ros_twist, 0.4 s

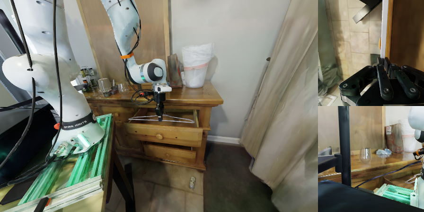R 389 7 -63, -15 -27 -95, 54 79 -31, 11. Camera 246 -495 299, 24 86 -46, 94 -32 -10

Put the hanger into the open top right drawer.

twist: {linear: {x: 0.045, y: 0.066, z: -0.081}, angular: {x: 0.27, y: -0.18, z: 0.00}}
gripper: {position: 0.000}
